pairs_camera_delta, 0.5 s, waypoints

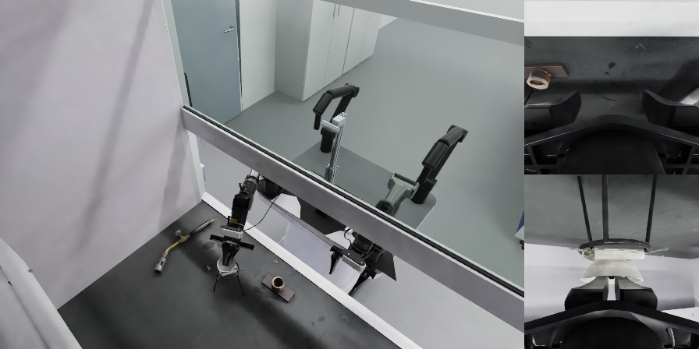R -125 310 1115, -24 94 -24, 96 19 -21, 7. L 278 357 1080, -38 89 24, 75 45 -48, 83. Camera 1155, 0 -73 -69

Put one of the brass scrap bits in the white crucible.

R: position x=+1 y=-1 z=-1 rotation rx=-0.3 ry=-0.4 rz=+0.1 grip=+15 | L: position x=+0 y=+0 z=+0 rotation rx=+0.1 ry=+0.0 rz=+0.0 grip=+1
